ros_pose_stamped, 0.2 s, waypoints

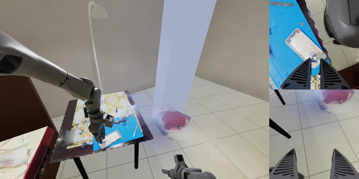R 414 -231 -217, 47 1 -88, -1 -100 -1, 119. L 475 235 32, 0 0 -100, -98 19 0, 28. Base. Camera 39 26 644, 87 0 -49, 1 -100 0
right_pose: {position: {x: 0.4145, y: -0.2307, z: -0.2169}, orientation: {x: -0.970, y: 0.004, z: -0.244, w: 0.004}}
right_gripper: {position: 0.1190}
left_pose: {position: {x: 0.4751, y: 0.2349, z: 0.0325}, orientation: {x: 0.636, y: -0.772, z: -0.001, w: 0.002}}
left_gripper: {position: 0.0282}
base: {forward: 0.0000, left: 0.0000, turn_left: 0.000}

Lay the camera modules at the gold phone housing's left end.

right_pose: {position: {x: 0.4143, y: -0.2307, z: -0.2174}, orientation: {x: -0.970, y: 0.004, z: -0.244, w: 0.004}}
left_pose: {position: {x: 0.4723, y: 0.2295, z: 0.0328}, orientation: {x: 0.626, y: -0.780, z: 0.000, w: 0.000}}
left_gripper: {position: 0.0238}
base: {forward: -0.0003, left: 0.0003, turn_left: 0.000}
